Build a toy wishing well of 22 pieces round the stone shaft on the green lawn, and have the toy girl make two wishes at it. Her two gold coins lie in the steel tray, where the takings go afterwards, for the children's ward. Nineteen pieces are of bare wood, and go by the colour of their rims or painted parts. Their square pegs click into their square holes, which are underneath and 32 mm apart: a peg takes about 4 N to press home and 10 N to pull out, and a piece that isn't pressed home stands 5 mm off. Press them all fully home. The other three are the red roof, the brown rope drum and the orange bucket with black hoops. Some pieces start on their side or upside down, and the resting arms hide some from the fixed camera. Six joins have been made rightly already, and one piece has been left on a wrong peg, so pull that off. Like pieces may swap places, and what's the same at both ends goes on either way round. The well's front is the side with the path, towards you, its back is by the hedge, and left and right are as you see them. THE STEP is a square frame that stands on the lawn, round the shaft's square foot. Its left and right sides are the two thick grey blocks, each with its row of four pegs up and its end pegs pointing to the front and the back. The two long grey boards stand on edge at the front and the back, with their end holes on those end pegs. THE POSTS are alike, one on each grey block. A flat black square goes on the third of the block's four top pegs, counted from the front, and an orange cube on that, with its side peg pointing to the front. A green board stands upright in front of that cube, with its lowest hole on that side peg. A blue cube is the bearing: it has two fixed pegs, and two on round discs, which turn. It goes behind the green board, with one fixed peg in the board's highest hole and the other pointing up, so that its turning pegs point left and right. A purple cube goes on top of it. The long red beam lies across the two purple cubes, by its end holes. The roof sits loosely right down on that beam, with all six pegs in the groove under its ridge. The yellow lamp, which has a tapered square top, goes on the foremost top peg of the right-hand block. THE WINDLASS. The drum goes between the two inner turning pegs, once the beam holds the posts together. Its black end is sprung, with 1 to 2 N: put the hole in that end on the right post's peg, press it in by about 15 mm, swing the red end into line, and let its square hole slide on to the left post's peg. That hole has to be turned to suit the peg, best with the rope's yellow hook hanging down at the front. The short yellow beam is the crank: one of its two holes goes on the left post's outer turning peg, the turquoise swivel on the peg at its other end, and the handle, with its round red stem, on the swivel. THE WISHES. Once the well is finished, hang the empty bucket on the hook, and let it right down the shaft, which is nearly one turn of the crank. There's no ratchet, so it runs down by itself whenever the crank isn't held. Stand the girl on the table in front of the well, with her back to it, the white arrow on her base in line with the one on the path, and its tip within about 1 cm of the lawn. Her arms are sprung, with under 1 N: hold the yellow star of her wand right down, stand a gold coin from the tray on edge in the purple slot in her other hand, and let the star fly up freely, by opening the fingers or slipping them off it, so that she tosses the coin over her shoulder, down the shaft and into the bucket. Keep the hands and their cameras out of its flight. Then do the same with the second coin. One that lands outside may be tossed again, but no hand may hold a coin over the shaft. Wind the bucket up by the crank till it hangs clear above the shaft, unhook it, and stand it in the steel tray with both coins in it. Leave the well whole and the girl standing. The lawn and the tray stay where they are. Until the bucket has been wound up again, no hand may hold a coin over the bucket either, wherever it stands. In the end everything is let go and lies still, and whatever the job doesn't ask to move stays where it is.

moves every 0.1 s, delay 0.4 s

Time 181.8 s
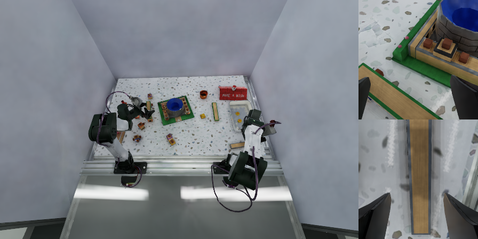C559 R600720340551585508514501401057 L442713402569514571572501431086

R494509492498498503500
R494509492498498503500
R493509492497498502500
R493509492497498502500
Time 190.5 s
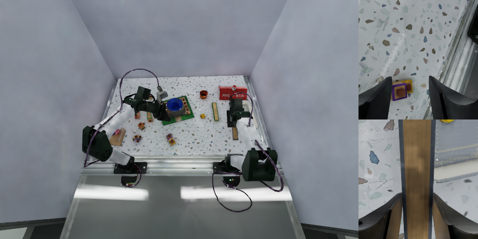C559 R579713364523583550597475497031 L480690366583555509541450424038

R441493529513446487490 L500505500
R437490525515446488490 L500505500
R433488522517446488490 L500505500
R430485516519446490490 L500505500
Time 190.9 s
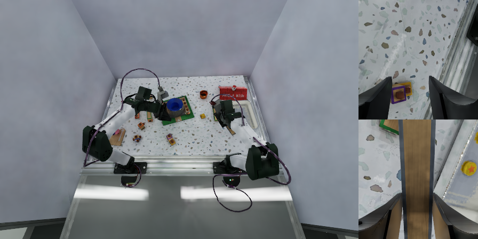C559 R567715372505581559581463544031 L481690366583555509541450423038

R427482512520446492490 L500505500
R423478505522446494490 L500505500
R420474499522446497490 L500505500
R417464492525446501490 L500504500
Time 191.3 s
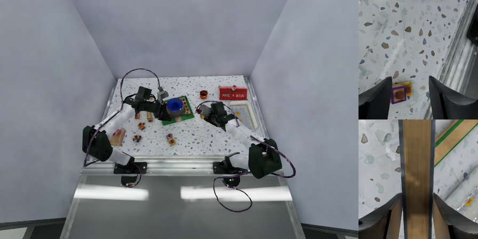C559 R550715377484576563544449573031 L481690366583555509541450424038

R416454486526447505490 L500502499
R422450482526452508490
R428447479526455510490
R439453481524464511490
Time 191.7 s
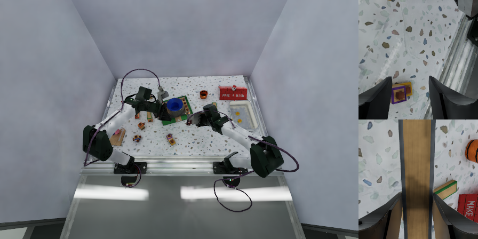C559 R531711378458569559501435576031 L481690367583555509542450424038

R448460483521470512490
R462477488514480510490
R474496492507487507490
R484502495504492504490
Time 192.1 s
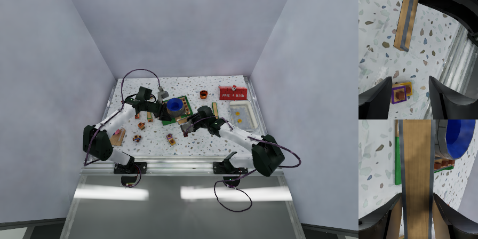C559 R511705373434560546471424558031 L481691367583555509542450425038

R487500496503494504490
R488491497503495505490
R487487497504495506490
R488487497503495505490
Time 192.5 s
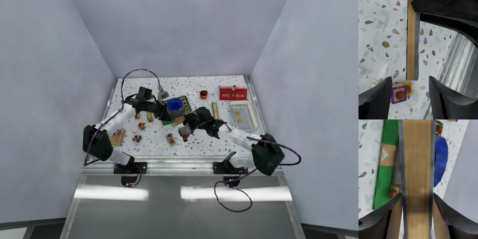C559 R503702370425553539466417545031 L481691367583556509542449425038

R488488497503495505490
R489488497503496505490
R489488497503496505490
R489488497503496505490
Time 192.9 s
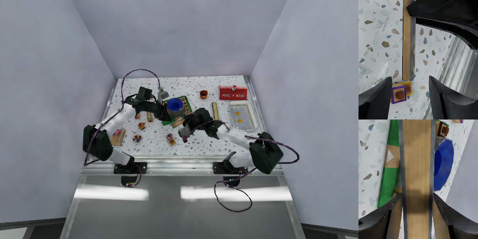C559 R503704370425553539465418545031 L481691367583556509542449425038

R490488498503496505490
R490488498503496505490
R491489498503496504490
R491490498503496504490
R492491498502496504490
R492491498502496504490
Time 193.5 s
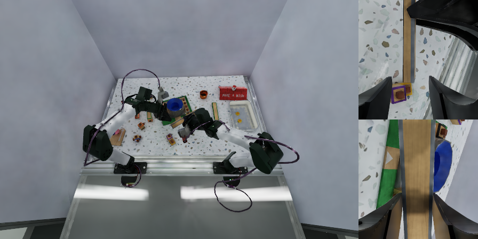C559 R502704370424552539465417544031 L481691367583556509542449425038

R492492498502496504490
R493492498502497504490
R493492498502497503490
R493493498502497503490
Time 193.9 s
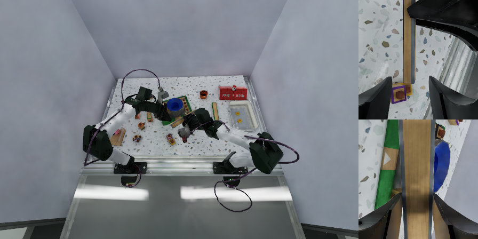C559 R502703370424552539466417544031 L481691367583556509542449425038

R493493498502497503490
R493493498502497503490
R494493498502497503490
R494493498502497503490
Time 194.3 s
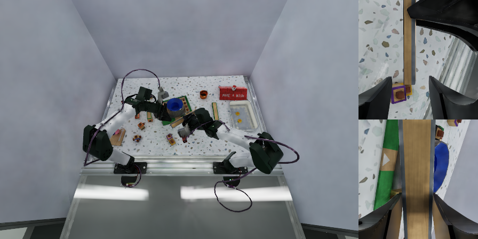C559 R501703370423551538466417543031 L481691367583556509542449425038

R494493498502497503490
R494493498502497503490
R494493498502497503490
R494494498501497503490
R495495498501498502490
R497497498
R498498499
R499498500
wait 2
